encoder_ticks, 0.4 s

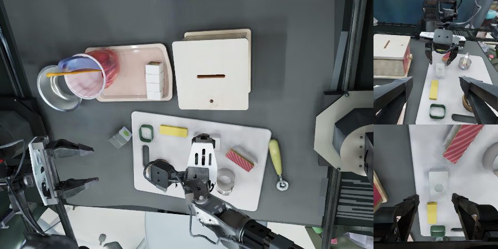R joints 6 4 32 -3 42 16, -34 -107 62, 2 19 -98, -99 13 1, 56. L joints 7 -30 64 29 -21 -29, 4 114 214, -7 -96 -28, -100 5 8, 61. Camera 352 -250 714, -43 24 -87, -10 -97 -22
2112,2089,2409,2013,2530,2230,56,2125,1708,2780,2381,1812,1718,61

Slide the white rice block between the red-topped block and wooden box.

2122,2080,2427,2009,2525,2242,57,2125,1708,2780,2381,1812,1718,61
